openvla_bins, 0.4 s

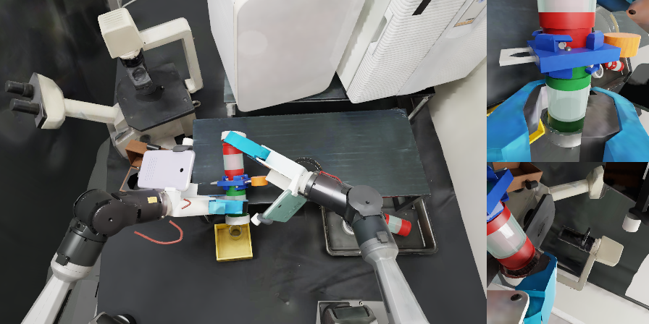R -16 -45 716, -82 -40 41, -37 -18 -91, 54. L -16 93 725, 69 -1 72, 72 -3 -69, 33. Camera 910, 0 -40 -92

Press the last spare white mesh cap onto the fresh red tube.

129 130 129 145 136 117 26 128 128 128 128 128 128 0
